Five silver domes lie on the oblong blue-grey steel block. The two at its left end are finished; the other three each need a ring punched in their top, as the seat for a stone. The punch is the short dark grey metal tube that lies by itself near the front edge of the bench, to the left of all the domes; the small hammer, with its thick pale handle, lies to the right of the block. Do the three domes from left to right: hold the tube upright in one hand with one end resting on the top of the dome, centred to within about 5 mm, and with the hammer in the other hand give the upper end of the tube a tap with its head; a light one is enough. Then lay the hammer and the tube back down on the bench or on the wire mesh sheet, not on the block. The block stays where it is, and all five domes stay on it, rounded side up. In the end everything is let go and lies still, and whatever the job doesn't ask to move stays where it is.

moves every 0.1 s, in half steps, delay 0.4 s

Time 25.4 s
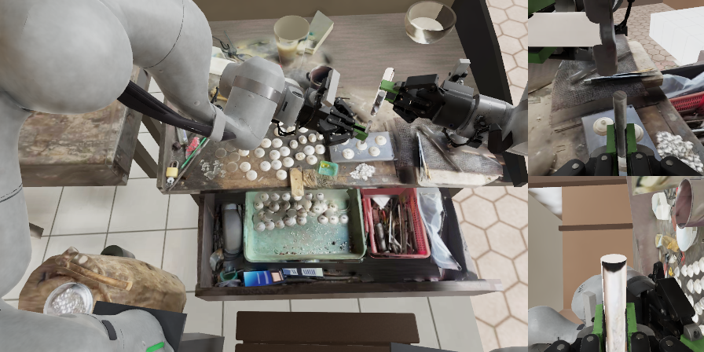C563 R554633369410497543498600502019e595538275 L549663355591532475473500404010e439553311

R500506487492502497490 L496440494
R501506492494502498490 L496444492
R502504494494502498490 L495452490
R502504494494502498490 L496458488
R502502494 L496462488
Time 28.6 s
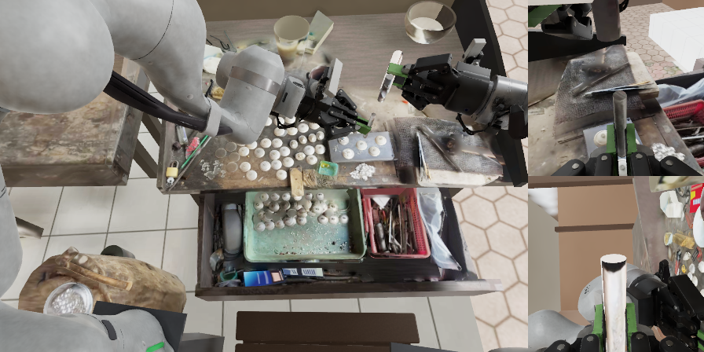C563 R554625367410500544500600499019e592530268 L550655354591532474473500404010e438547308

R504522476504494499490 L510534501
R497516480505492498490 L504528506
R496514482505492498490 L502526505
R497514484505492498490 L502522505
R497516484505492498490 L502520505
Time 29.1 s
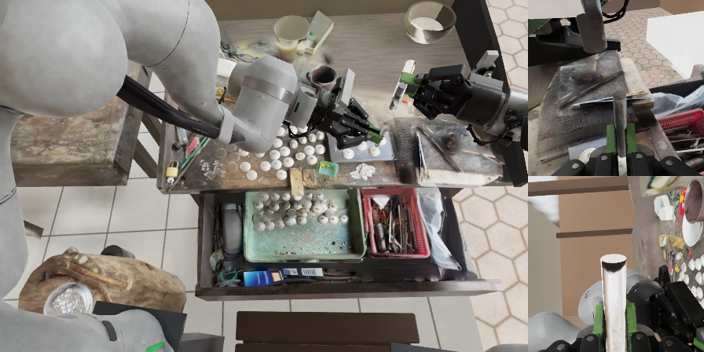C563 R560629364411500546499600498019e595531268 L555658349591531473472499404010e440549309

R499518485505492498490 L501518504
R499518485505492498490 L501518504
R498516487505492498490 L501518503
R500514487505492498490 L501518503
R500514489505492498490 L501518503
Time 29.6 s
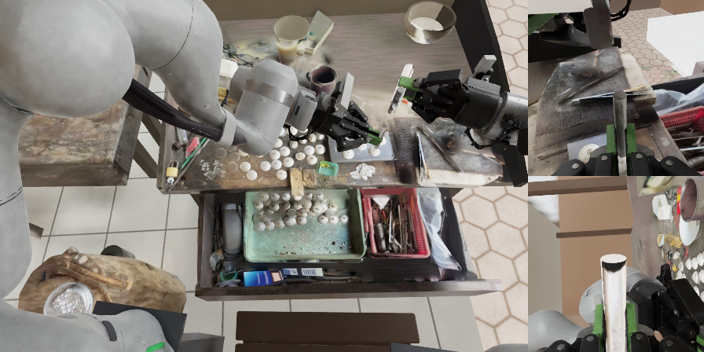C563 R560631363411500546499600498019e595532269 L556660349591530473472499404010e441551310

R501512490505492498490 L501518503
R501510490505492498490 L501518503
R501510490505492498490 L501518503
R501508490505492498490 L499518502
R503508492505492498490 L499516504e501506503
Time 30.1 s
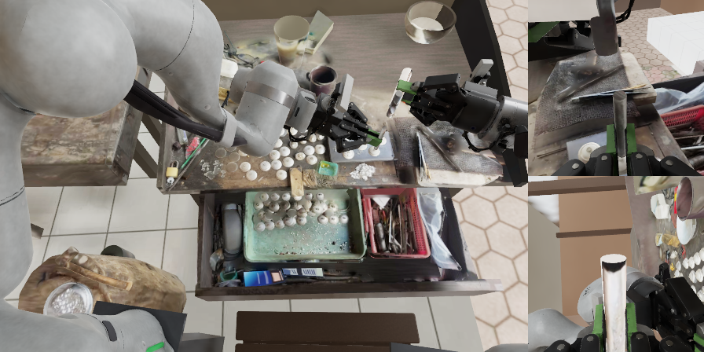C563 R560633363411500546499600498019e596533270 L556661349592530473472499404010e441552311

R502506494505494498490 L499516504e501504503
R501504498 L501514503
L499510502
R496502499 L499510502
R496500499 L499510504
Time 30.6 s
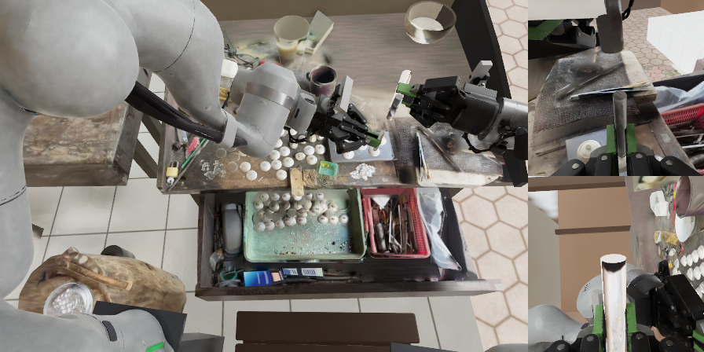C563 R560634362410500545499600499019e596534270 L556662349591531474473499404010e441553311

L499508502
L498506499
L496506499
L496506499
L496506499
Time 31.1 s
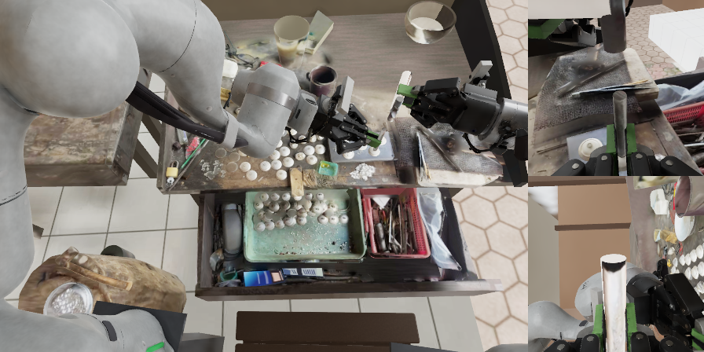C563 R560634361410500543500600501019e597534271 L556663349591532475473500404010e441553311

L496506499
L496506499
L496506499
L496506499
L496506499
L496506499
L496506499
R500554500 L496506499
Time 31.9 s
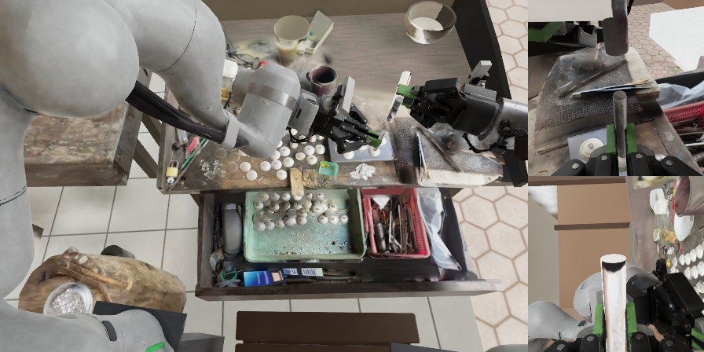C563 R560634361410500543500600500019e597535271 L556663349591532475473500404010e441553311

R500612500 L496506499
R500610500 L496506499
R499592504 L496506499
R499500508 L496506499
R501426509 L496506499
R500400506498500495490 L496506499
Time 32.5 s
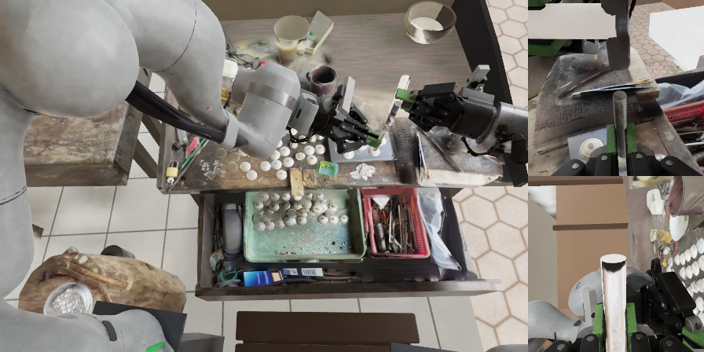C563 R560639361410500544501600501019e597536272 L556663349591533475473500404010e441553311

R499386502495500496490 L496506499
R494406494495500496490 L496484499
R490436486492500497490 L496462499
R489470483492502499490 L496450499
R491494484491502501490 L497438497
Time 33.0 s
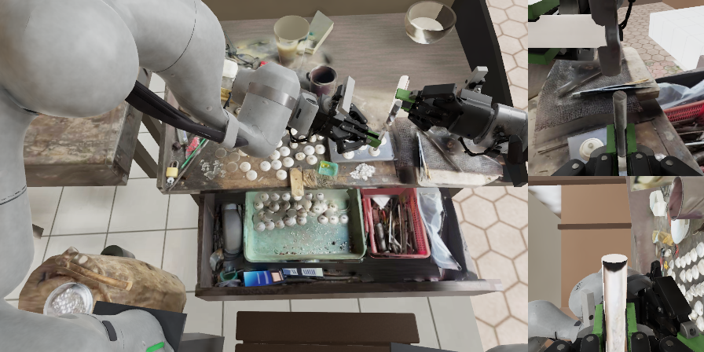C563 R561636363410498543499600503019e598538273 L556663349591533475473500404010e441553311

R491506488491502501490 L500438494
R494508492491502501490 L499446491
R496506494494502500490 L498454487
R497504497494502500490 L497462484
R497502497 L495464483
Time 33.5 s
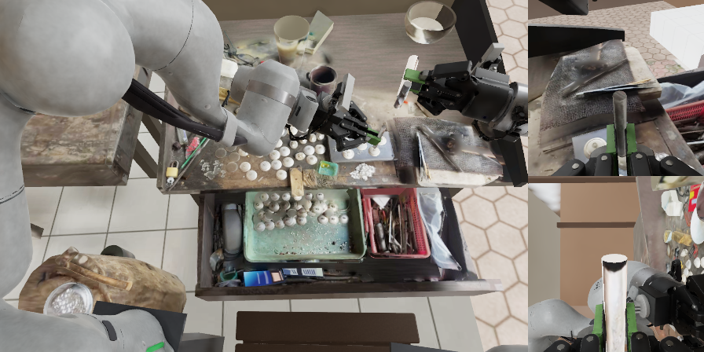C563 R560625362410499543500600503019e594530267 L556661351591533475473501404010e440552311

L495464483
L496466486
R502494501 L497470490
R504494501 L498480495
R504496501 L499490497
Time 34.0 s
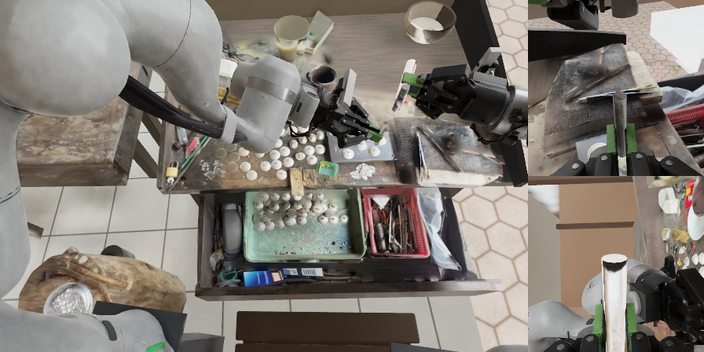C563 R560626361410500543500600501019e594530267 L556659351591533475473501404010e440551310

hold
L501502503
L502504505
L504504508
L504504506
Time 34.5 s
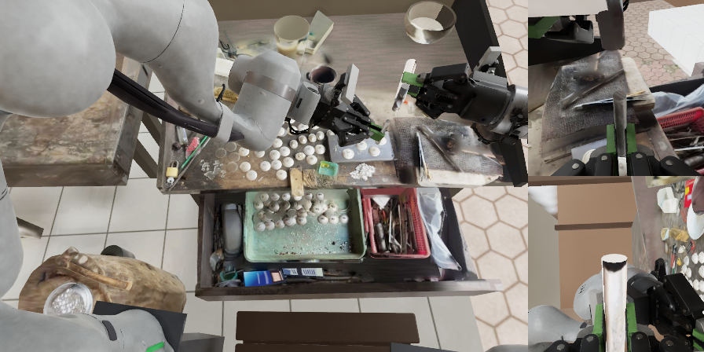C563 R560626361410500543500600500019e594529266 L555655349590534474473500404010e440547307

L504504506
L504504506
L504504506
L505504504
L505504504
L506504502
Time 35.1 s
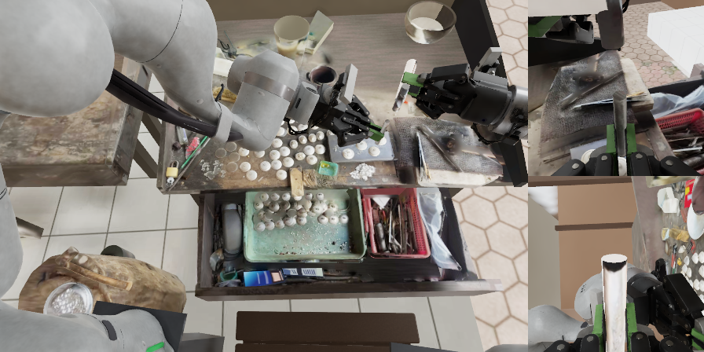C563 R560626361410500543500600500019e594529266 L555655349591534474473499404010e439547307

L505504504
L505502504
L505502504
L504502501
hold
hold
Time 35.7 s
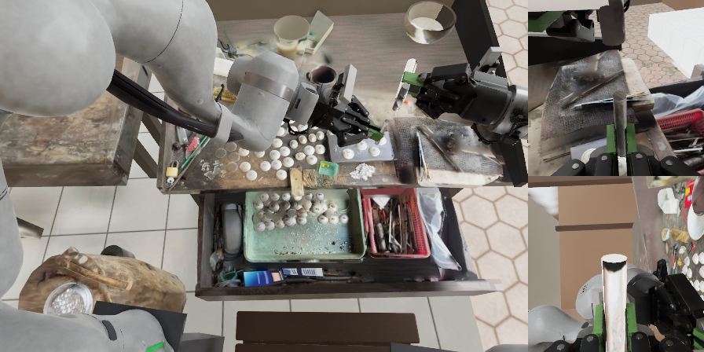C563 R560626361410500543500600500019e594529266 L555655349591533474473499404010e440547307

hold
hold
hold
R512506519 L510502519
R523510536 L523506536
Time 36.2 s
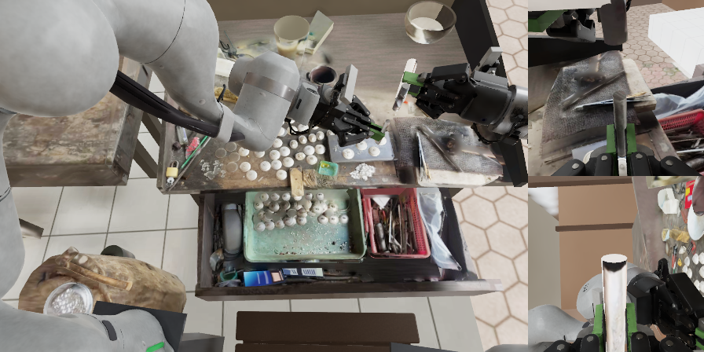C563 R560626361410500543500600500019e594530266 L556655349591533474473500404010e440548308

R531520549 L533514545
R535528552 L533524544
R532530547 L528526535
R522530533 L516532521495502502490
R516528521 L507532511495502502490
R511520512 L501524504494504504490
R508516507 L497518501496504505490
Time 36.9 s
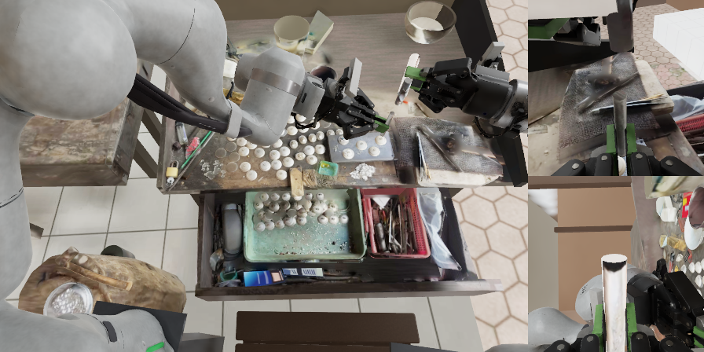C563 R563627367410500544501600501019e596532268 L560657356592532476474502403010e442552310

R509514505 L498512499499504504490
R507514505 L499510497499504504490
R507516505 L497510497499504504490
R507518505 L497510497499504504490
R507518505 L496510499
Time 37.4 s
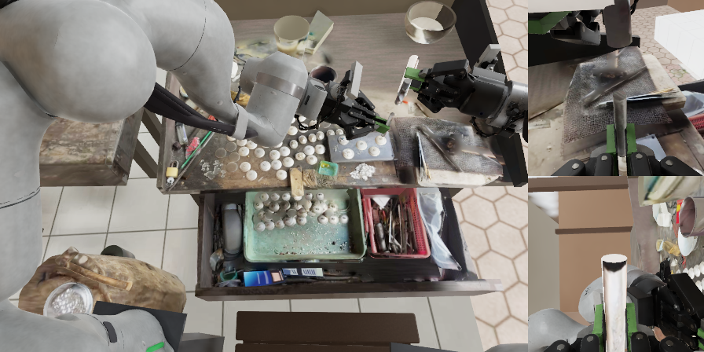C563 R564631369410500545500600500019e598536272 L561661358592531476475501403010e444557312

R507518505 L498508499
R508516503 L499508497
R508514503 L499508497
R508512503 L497510497499504504490
R508512503 L497510497
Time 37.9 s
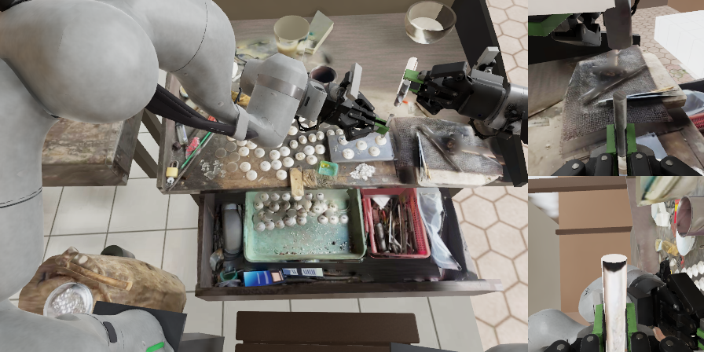C563 R564632369411500545499600500019e598536273 L561662358592531476475501403010e444558312

R508510503 L495512496
R508510503 L495510496
R508510503 L496508499
R508510503 L496506499
R506510500 L496506499
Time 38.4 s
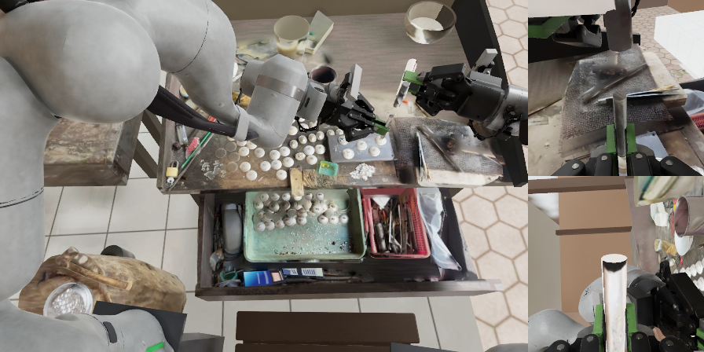C563 R564633369411500545499600499019e598537273 L561663357592531476475500403010e444558313

R503508499 L497506497
R499504496 L497506497
R496500494 L497506497
R496496494 L497506497
R498496495 L497506497
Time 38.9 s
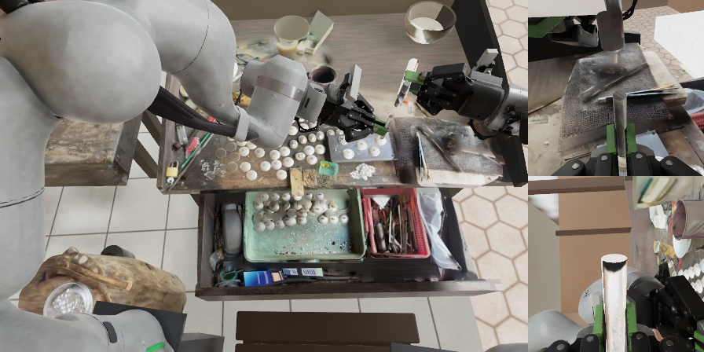C563 R566635370411500545500600500019e599538274 L561663358592531476475501403010e444558313

R499496497 L497506497
L497506497
L499506497
L499504497
L499504497
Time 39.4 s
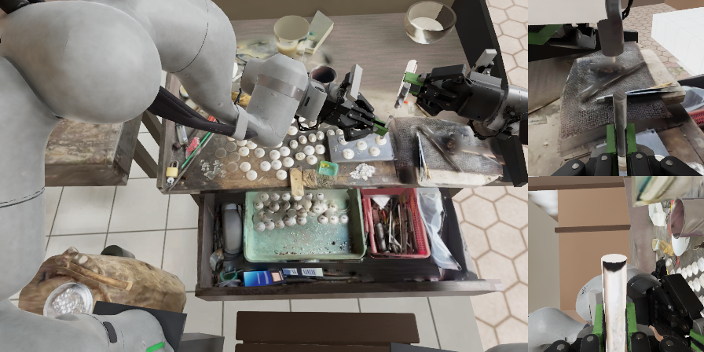C563 R565635370410500543500600500019e599539274 L561663357591532475473501404010e444558313

R498554499 L497504497
R498610499 L497504497
R498606499 L499504497
R498586506 L499504497
R499492508 L499504497
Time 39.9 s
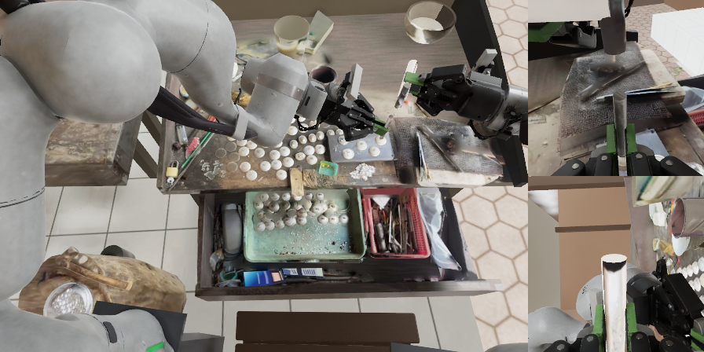C563 R565635370410500543500600500019e600539275 L561663357591532475473500404010e444558313

R501424509498500493490 L499504497
R500398506496502492490 L499504497
R497384503496502494490 L499504497
R492404493493502495490 L499482497
R488434485492502497490 L499460497
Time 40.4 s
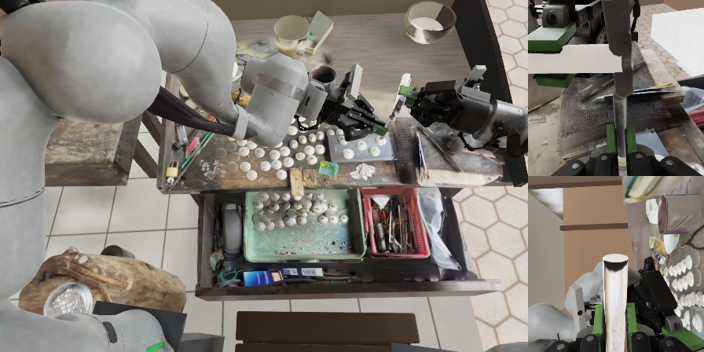C563 R566642369410496543497600502020e601544278 L561663357591532475473500404010e444558313

R489468483492502497490 L497448497
R490490486492504499490 L497438497
R491502488492504499490 L496438499
R493502491492504499490 L494444498
R494500494492504499490 L493454495
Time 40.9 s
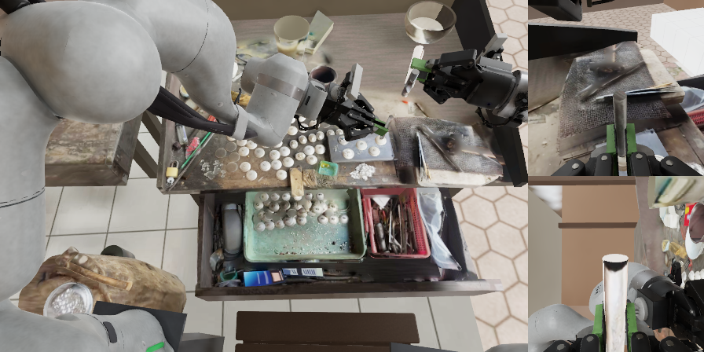C563 R567626371409498542499600504020e598536272 L561663357591532474473499404010e444558313

R495500496492504499490 L492460493
R495496496494504500490 L492464493
R497492497 L492466493
R498490499 L493472495
R502492501 L495482496
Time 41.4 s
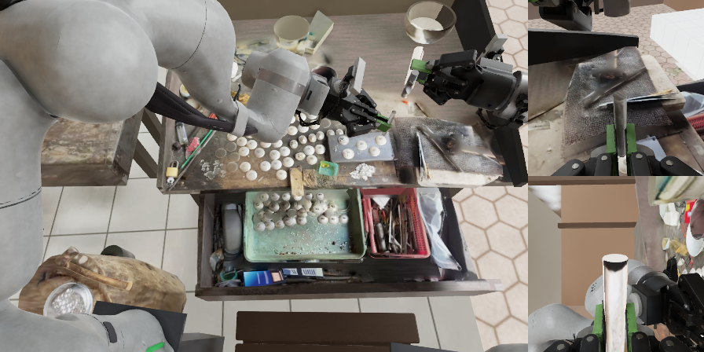C563 R566627370409499542500600502019e597535271 L562660358591532474473499404010e444556312

R503496503 L498492499
R505498504
R504500506 L505502504
R502502505 L504502506
R501502504 L506502506
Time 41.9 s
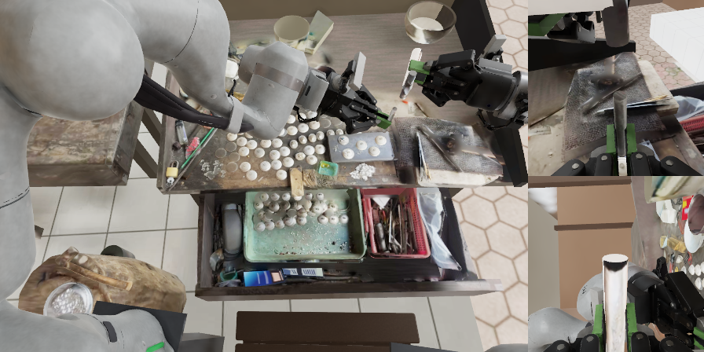C563 R565626369410501543501600500019e596533270 L561655357591533474473500404010e443553310

L504502506
R499504502 L504504506
R501504503 L505504504
R501504503 L505504504
R501504503 L503504503
